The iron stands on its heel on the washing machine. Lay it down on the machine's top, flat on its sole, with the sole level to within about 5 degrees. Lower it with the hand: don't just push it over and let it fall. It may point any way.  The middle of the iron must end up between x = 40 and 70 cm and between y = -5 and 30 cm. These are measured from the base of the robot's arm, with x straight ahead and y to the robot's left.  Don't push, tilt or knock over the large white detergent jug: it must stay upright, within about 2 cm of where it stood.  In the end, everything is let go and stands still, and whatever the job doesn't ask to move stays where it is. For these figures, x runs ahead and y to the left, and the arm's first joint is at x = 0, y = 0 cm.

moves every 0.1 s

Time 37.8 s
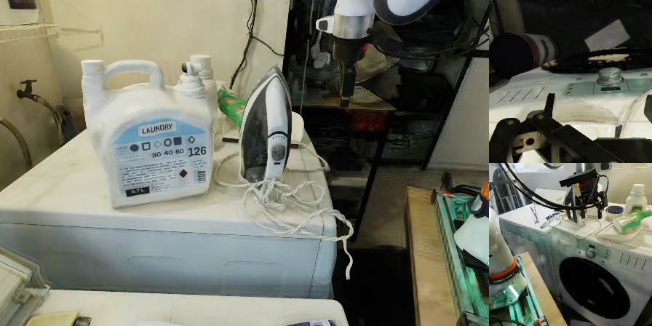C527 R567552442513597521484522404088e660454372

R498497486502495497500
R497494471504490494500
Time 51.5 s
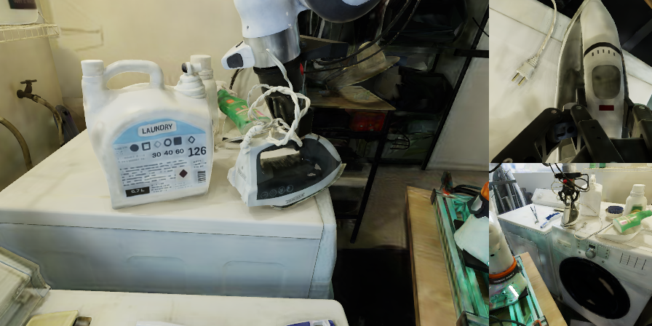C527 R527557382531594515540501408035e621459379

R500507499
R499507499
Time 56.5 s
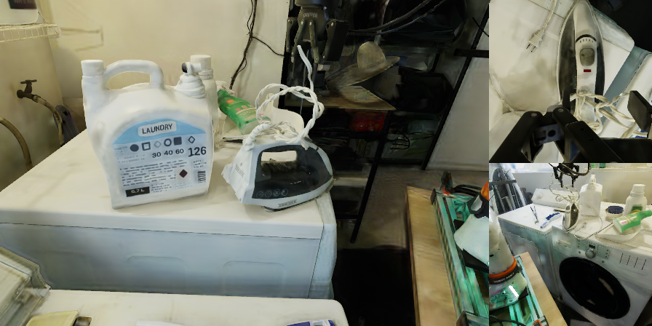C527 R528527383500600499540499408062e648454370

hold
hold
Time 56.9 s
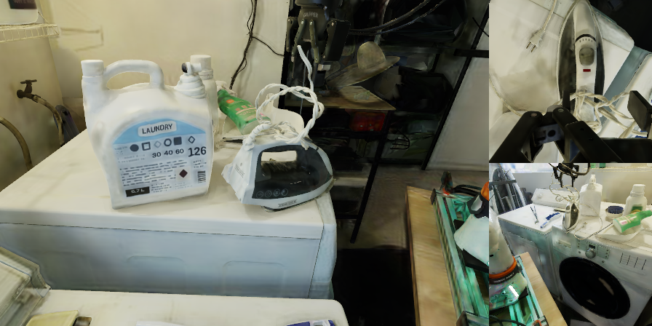C527 R528527383499600499540499409062e648454370

hold
hold
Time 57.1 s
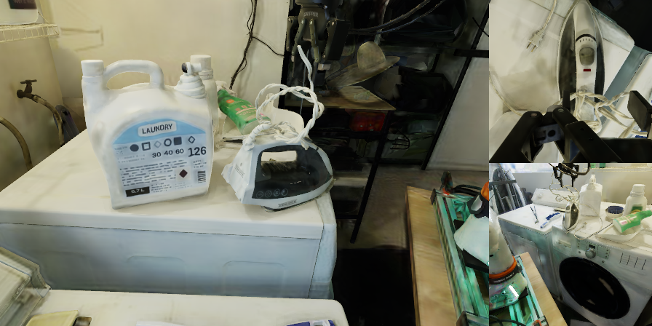C527 R528527383499600499540499409062e648454370

hold
hold
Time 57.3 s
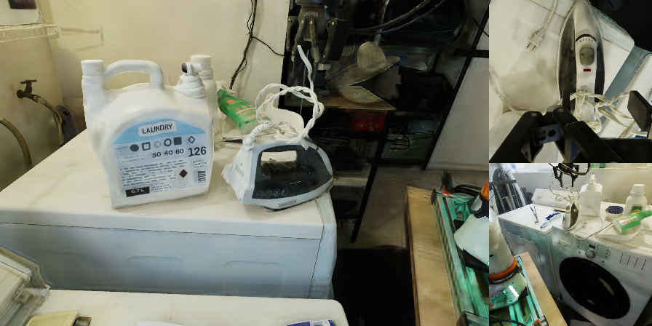C527 R528527383499600499540499409062e648454370

hold
hold
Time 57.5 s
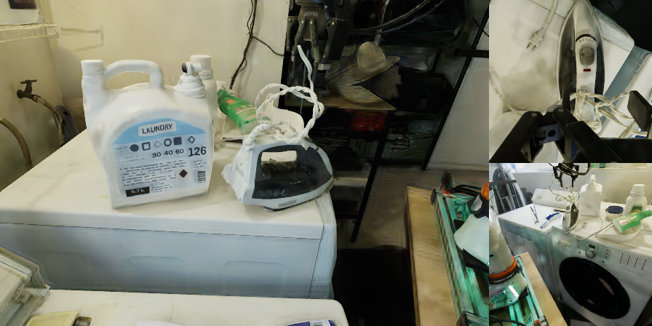C527 R528527383499600499540499409062e648454370

hold
hold
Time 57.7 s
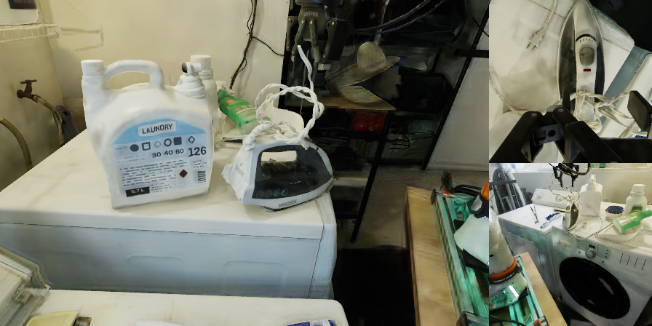C527 R528527383499600499540499409062e648454370

hold
hold
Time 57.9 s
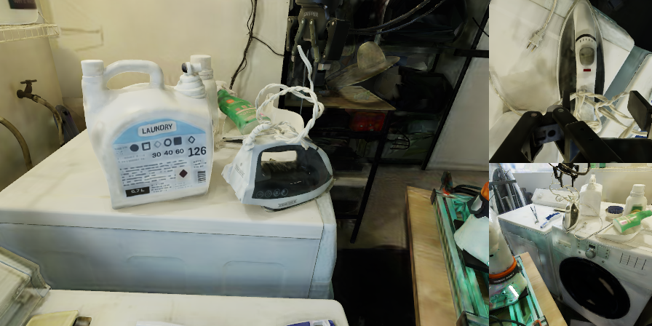C527 R528527383499600499540499409062e648454370

hold
hold
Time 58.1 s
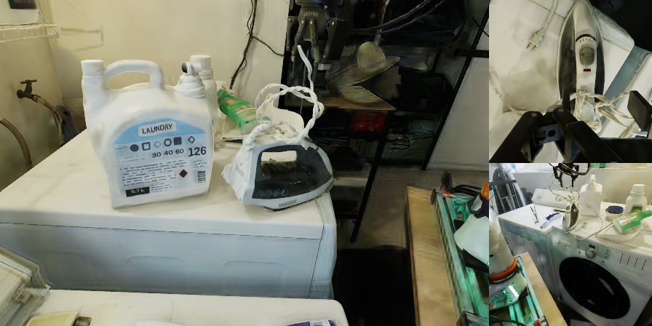C527 R528527383499600499540499409062e648454370

done
